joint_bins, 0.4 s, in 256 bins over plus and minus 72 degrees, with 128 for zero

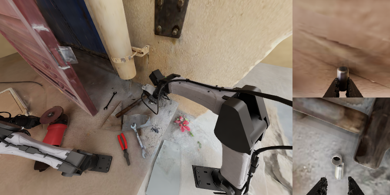R joints 38 124 101 -44 -9 -26, 386 18 362, 20 35 -92, 90 -43 4, 25. L joints 76 144 125 -70 25 -95, 185 773 319, 42 -9 -90, 17 98 -1, 10. Camera 55 1 849, 58 10 -81, 10 -99 -5

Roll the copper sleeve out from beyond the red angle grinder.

128 128 128 128 128 128 70 128 128 128 128 128 128 16
